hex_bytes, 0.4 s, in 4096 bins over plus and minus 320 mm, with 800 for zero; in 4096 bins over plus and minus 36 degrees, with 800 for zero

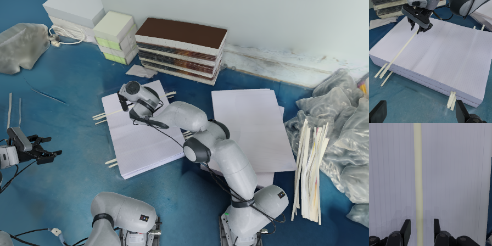R -299 1113 748, -15 91 38, -33 -41 85, 34. L -576 869 356, 50 69 52, 72 0 -69, 89. Camera 1237, 0 88 47, 100 1 0

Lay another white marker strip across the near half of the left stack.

8038666E67F58028009F8800800800800800800000
